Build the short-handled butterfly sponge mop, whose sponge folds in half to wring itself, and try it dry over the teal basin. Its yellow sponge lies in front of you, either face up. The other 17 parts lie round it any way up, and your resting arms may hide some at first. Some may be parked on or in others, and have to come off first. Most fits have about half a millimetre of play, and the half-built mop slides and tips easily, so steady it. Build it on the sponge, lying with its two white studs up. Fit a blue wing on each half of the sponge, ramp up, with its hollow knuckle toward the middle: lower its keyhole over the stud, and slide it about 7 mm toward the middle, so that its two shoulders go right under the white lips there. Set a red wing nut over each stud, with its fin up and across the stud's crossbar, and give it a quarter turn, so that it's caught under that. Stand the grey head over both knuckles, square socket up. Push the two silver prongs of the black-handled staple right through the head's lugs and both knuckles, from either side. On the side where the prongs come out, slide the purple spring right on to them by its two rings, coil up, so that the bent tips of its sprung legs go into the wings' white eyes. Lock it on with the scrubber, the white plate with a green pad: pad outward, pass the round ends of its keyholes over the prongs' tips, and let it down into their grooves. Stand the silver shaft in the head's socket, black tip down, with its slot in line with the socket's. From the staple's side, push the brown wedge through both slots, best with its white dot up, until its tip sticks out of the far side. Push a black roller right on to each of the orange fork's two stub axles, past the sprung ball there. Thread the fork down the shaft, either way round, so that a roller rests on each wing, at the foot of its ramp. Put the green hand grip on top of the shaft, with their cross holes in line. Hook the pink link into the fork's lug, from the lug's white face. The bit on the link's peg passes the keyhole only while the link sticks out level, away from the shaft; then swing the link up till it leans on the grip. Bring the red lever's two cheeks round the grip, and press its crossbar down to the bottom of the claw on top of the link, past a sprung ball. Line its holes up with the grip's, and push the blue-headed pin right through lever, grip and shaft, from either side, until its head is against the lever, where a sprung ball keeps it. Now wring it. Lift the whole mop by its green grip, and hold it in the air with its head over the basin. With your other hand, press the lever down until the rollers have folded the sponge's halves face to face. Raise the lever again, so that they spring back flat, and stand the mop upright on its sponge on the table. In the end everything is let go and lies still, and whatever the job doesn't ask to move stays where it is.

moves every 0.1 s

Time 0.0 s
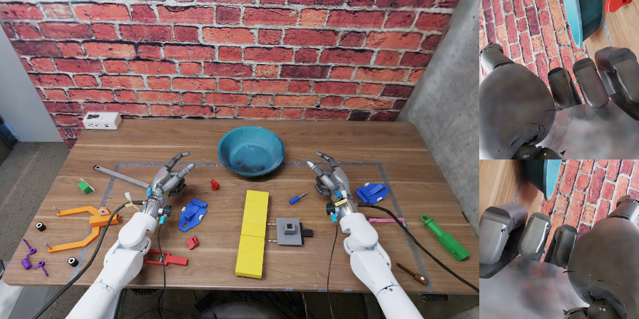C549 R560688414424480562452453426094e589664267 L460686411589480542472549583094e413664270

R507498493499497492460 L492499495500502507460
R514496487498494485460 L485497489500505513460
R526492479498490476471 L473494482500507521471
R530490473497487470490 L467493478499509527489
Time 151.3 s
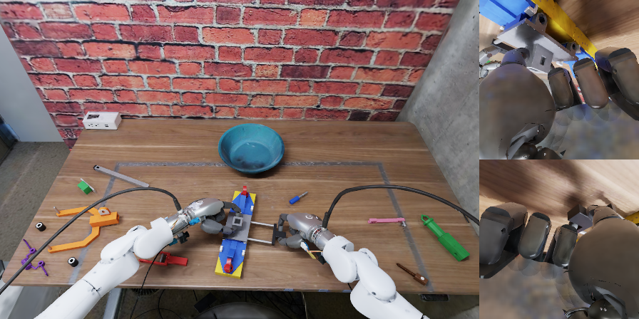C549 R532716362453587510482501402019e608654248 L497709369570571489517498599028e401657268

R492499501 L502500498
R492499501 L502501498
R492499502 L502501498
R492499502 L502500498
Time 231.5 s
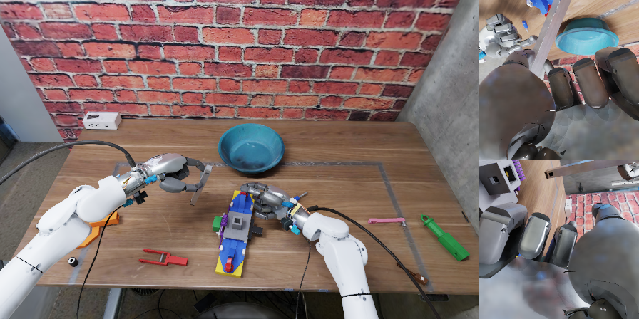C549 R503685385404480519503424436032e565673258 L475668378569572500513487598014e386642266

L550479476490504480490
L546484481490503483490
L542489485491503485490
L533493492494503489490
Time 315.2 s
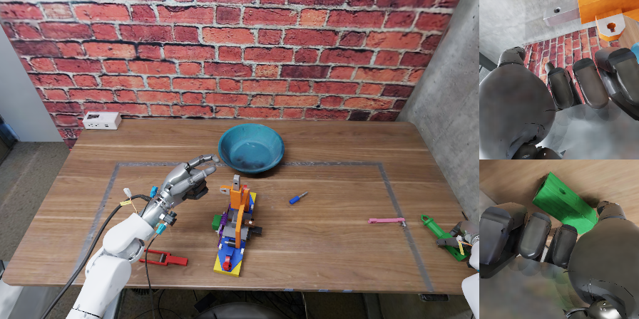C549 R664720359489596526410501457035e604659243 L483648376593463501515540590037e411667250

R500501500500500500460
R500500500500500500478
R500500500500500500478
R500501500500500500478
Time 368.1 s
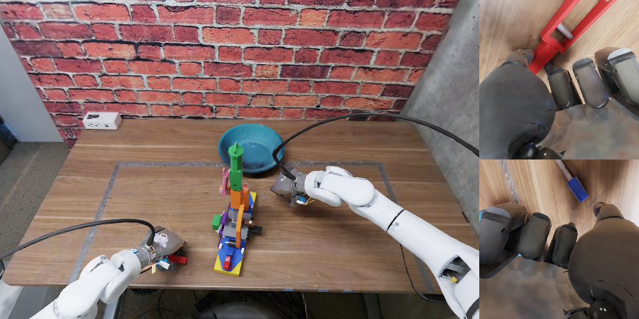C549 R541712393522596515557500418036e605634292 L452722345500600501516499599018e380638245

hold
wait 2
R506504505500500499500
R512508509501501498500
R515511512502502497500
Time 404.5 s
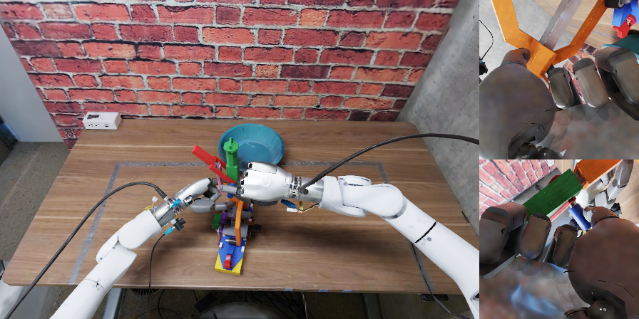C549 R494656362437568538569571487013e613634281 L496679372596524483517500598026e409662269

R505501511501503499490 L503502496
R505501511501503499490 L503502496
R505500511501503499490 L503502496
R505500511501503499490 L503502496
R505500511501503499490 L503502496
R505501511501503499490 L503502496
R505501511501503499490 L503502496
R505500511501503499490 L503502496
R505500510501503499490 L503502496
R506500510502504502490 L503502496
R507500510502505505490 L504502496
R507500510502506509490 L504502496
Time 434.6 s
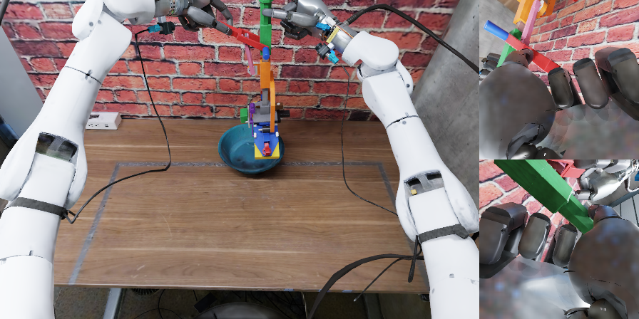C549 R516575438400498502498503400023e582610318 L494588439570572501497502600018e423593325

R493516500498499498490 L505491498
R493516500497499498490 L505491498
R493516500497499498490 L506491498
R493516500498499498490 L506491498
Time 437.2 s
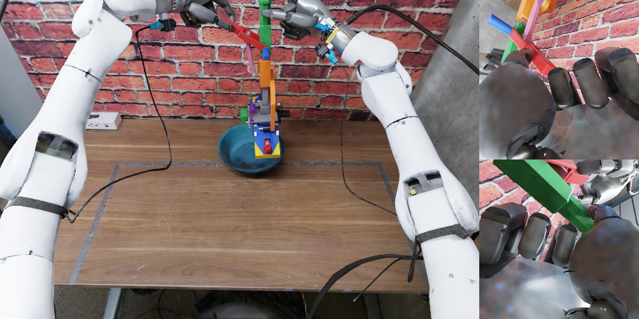C549 R515575437400498501498503400023e582610318 L495585438570571501498500600018e423593325

R494515500498499498490
R494515500498499498490
R494515501498499498490
R494515501497499498490
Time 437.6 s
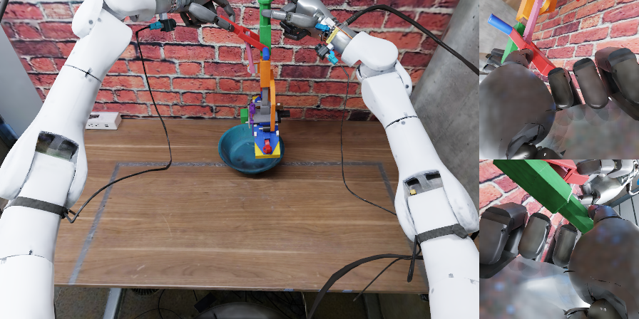C549 R515575437400498501499503400023e582610318 L495585438570571501499500600018e423593325

R494515501497500498490
R494515500498500498490
R495515500
R495515500498499498490
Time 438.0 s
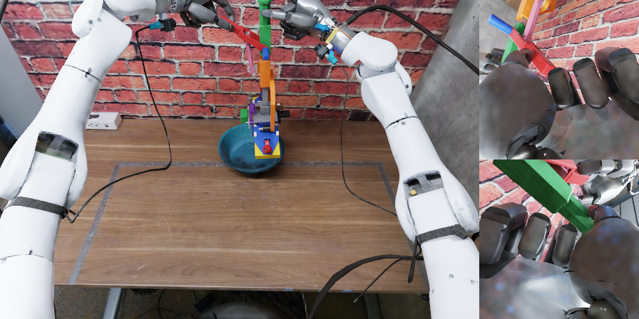C549 R515575437400498502498503400023e582610318 L495585438571571501499500600018e423593325

R495515500497499498490
R495515501497499498490
R495514501498499498490
R495514501
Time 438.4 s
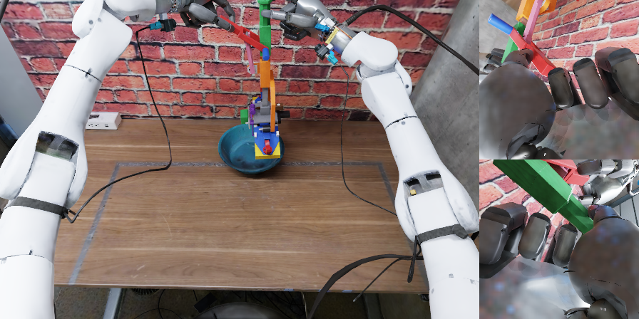C549 R515575437400498501499502400023e582610318 L495585438570571501499500600018e423593325

R495514500498499498490
R495514500498499498490
R495514501498500498490
R495514501497500498490
R494514500497499498490
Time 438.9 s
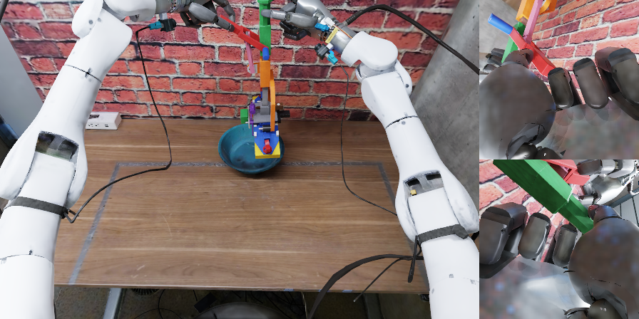C549 R515575438400498502498502400023e582610318 L495585438570571501499500600018e423593325

R495515500498499498490
R495515500
R495514500
R495514501
R495514501
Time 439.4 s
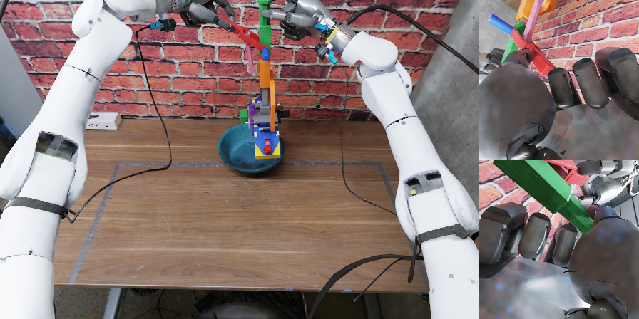C549 R515575437400498501498502400023e582610318 L495585438570571501499500600018e423592325

R495514501 L502496500500500502490
R495514500498499498490 L505493500500500504490
R495514500 L507490499500500506490
R495512500 L508487499500500506490
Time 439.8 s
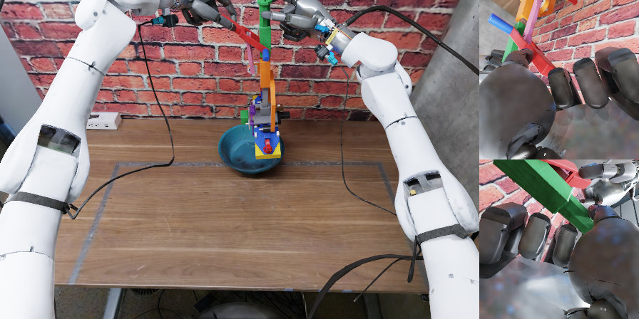C549 R515576438400498501499502400023e582610318 L496585438567574501498501600018e425590325

R495511500 L508487499500500504490
R495511500 L507488499501501503490
R495511500 L505491499
R494512500 L504493499
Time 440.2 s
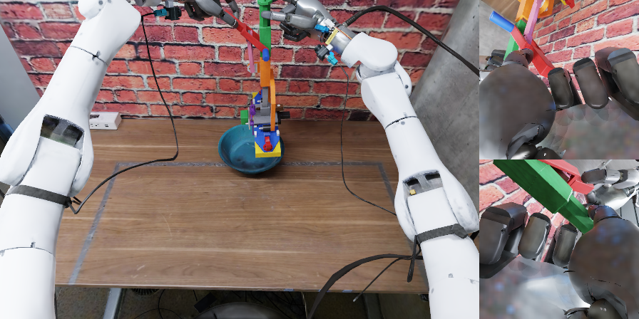C549 R515576438400498501499502400023e581610319 L497583438563578501498501600018e428585325

R495510499 L503493499
R496509499 L503493499
R496509499 L503493499
R496509499 L503494499
R496509499 L503494499
R496510499 L502495499
R496510499 L502495499
R496510499 L502495499
R496509499 L501498499
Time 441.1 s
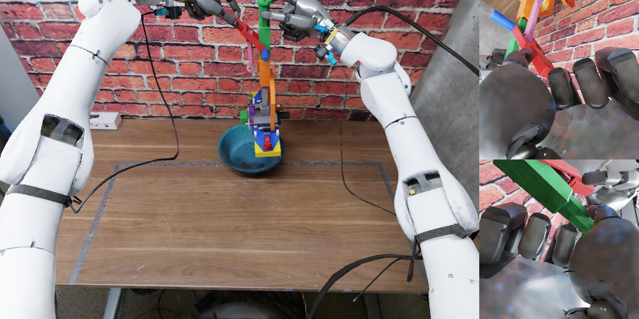C549 R515576438400498501499502400023e581610319 L498583438563578501498500600018e428585326

R496510500 L500501500
R497509500 L500501501500500500525
R497508500 L500501501500500500525
R498506499 L500499500500500500518
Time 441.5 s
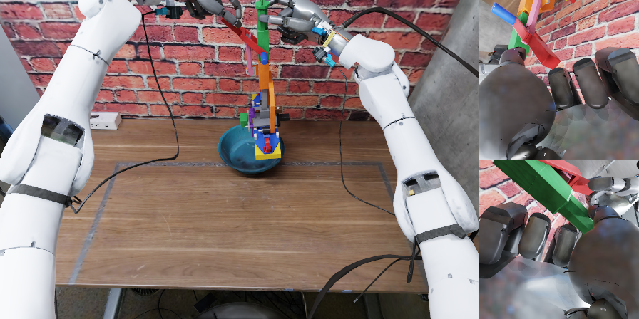C549 R514578437400500500500501400023e581610319 L498582438563578501499500600036e428585326

R500503501 L499502500
L498502500
R502501501 L498502500
L498502500
L499503500
L499503500
L499503500
L498503500
L498503501
L498503501
L498503501
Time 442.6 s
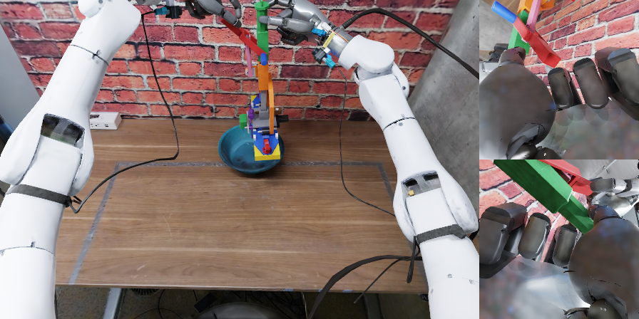C549 R514579437400500500500501400023e581610319 L498582438563578501499500600037e428585325

L499502500
L499502500
L499502500
L499502500
L499502500
L499502500
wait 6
L490498500
L479495500
L464489501
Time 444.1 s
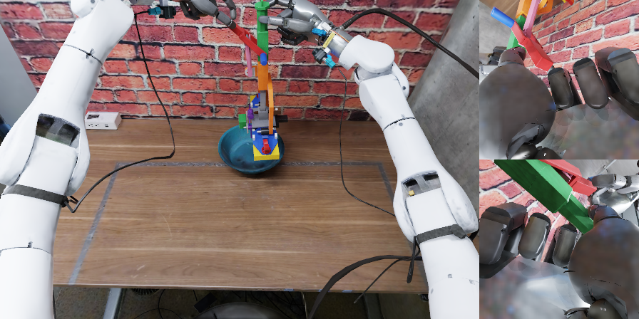C549 R514579437400500501499501400023e581611318 L493582438562578500500501600037e426584325

L455483501
R502501497 L453488498
R505501493500501500490 L455495496500499500500
R512503485500502501490 L457505493500499501500
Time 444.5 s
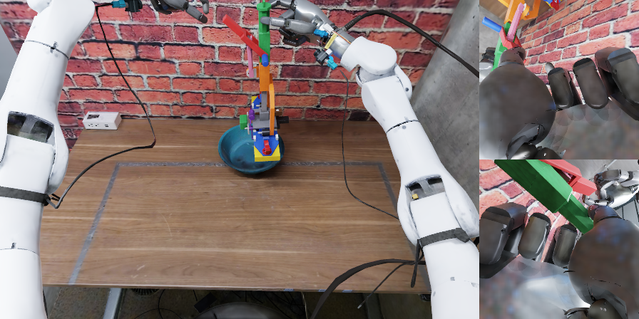C549 R515579437400500501499501400023e583612317 L478579437562578500499500600037e421582323

R516505477500502501490 L458510492
R523510468500503501490 L460516490500499502500
R528513461500503501490 L463520489
R531516458499503501490 L466524488
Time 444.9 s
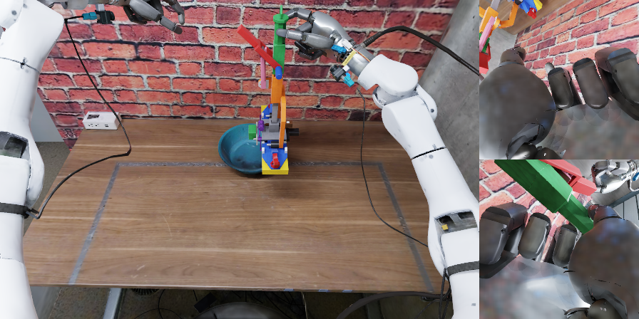C549 R524581425400498506494501400023e597622306 L462584434561579501498500600037e411587320

R530518458499504501490 L467528488500500502500
R529521459500504501490 L470532487
R529524459500503500490 L473533486
R528529462499504500490 L475536486500500502500
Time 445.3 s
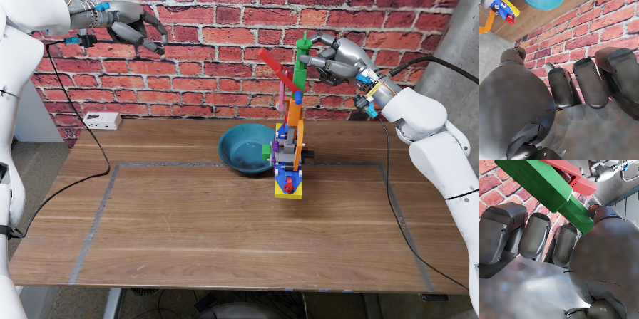C549 R537589407401496512488500401023e612630285 L450596428559581501498500600037e400597313

R528531464499504501490 L476537487
R525536465500504501490 L480538486
R524540468499504501490 L481539486499499501500
R521546472499504501490 L483541486499499502500
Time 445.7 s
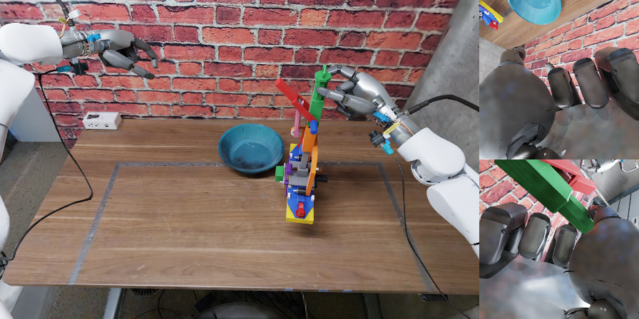C549 R546599395402494517483500402023e619633268 L442608424558582501498500600037e394604307

R519549475499504501490 L484541486
R514547481499503501490 L487539486500500502500
R510542486499503501490 L488537487
R507533491 L492529489
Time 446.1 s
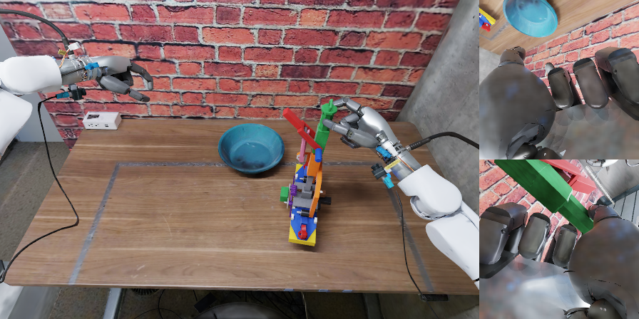C549 R551618387403493522478500403023e620637256 L437624418556583501498500600037e388610299

R505528494499502501490 L493525492
R503518497 L495516495499500501500
R501513498 L497510497
R500507499 L499504498
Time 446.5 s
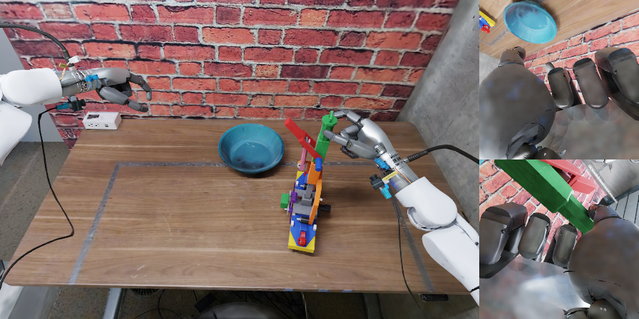C549 R553624386403493524476499403023e619640253 L435630416555583501498501600037e387612296

R500504499 L500502499
R499503499
R499502499
R499502499
R499502499
R499502499
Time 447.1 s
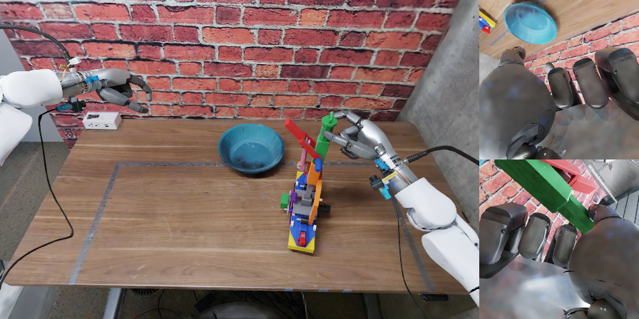C549 R553624386403492524476499403023e619640253 L435630416555583501498501600037e386613296

R499502499
hold
hold
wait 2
R500503500
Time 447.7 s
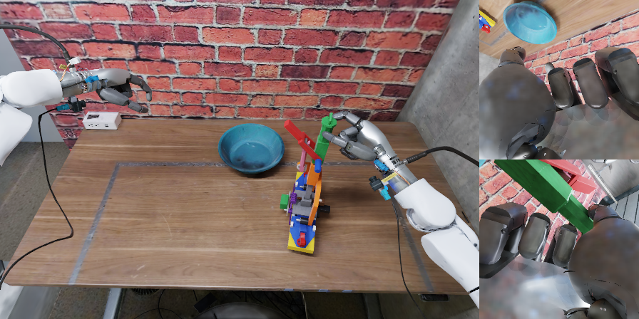C549 R552625385403492524476499403023e619640253 L435630416555583501498501600037e386613296

R500506500
R500505500
R500505500
R501505500
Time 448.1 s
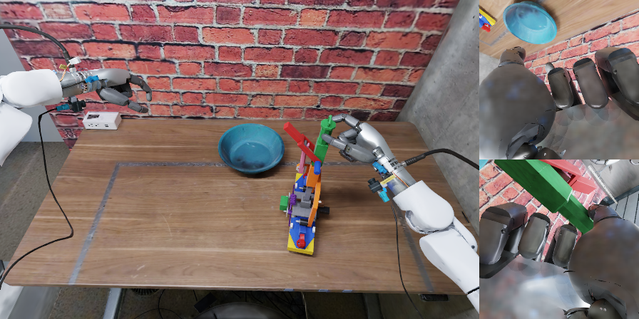C549 R552627385403492524476499403023e618641253 L435630416555583501498501600037e386613296

R501505501
R500505501
R500506500
R500503500
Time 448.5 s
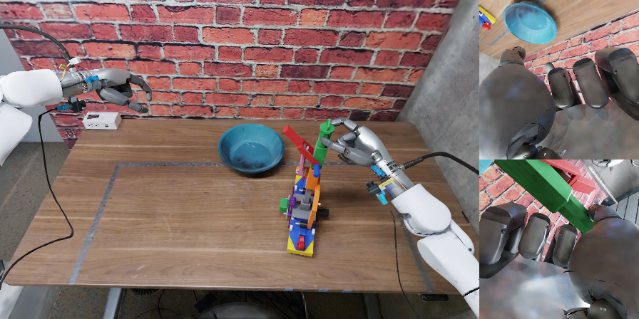C549 R552629385403493524476498403023e617642253 L435630416555583501498501600037e386613296

R500503501
R500505501
R500504501
R500502501
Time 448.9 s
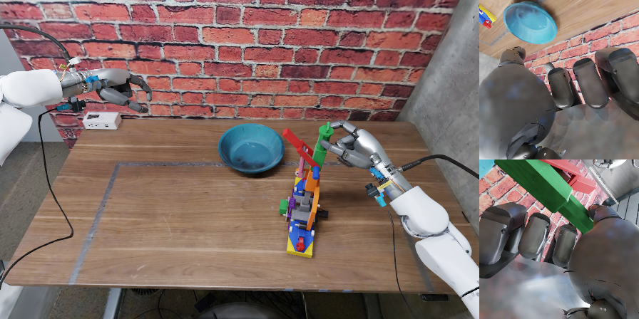C549 R552632385403493524476498403023e617643253 L435630416555583501498501600037e386613296

R500501500
R500502501
R500502501
R500503501
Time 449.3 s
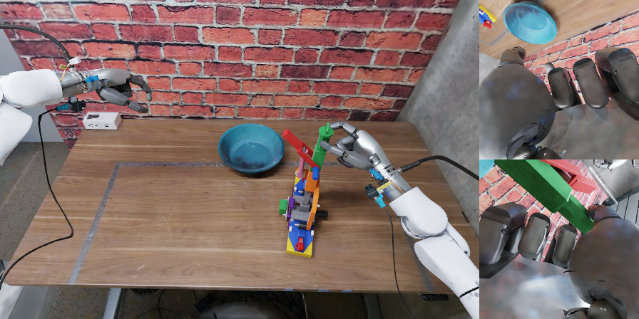C549 R552632385403492524476499403023e616644253 L435630416555583501498501600037e386613296

R500504500
R500505500
R500505501
R500507501
